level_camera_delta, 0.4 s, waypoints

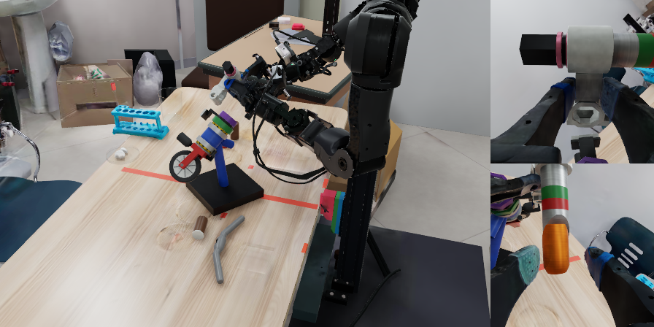R 3 547 1202, -82 0 -58, -52 -42 74, 38. L -39 514 1119, -79 -21 58, 26 74 62, 20. Camera 776, 0 55 84, 100 0 0

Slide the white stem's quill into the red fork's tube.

R520504515501501498501 L500496500501500501480
